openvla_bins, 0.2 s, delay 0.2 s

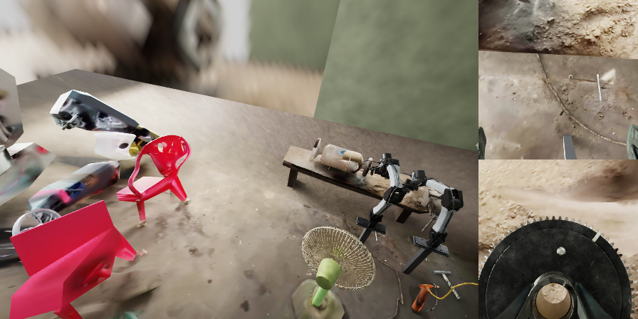R 1444 235 1934, 0 28 96, 88 46 -14, 28. L 1134 133 1808, 18 46 87, 91 27 -33, 98. Camera 1517, 0 -78 -62

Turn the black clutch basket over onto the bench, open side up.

124 123 121 127 112 168 0 128 128 128 128 128 128 255
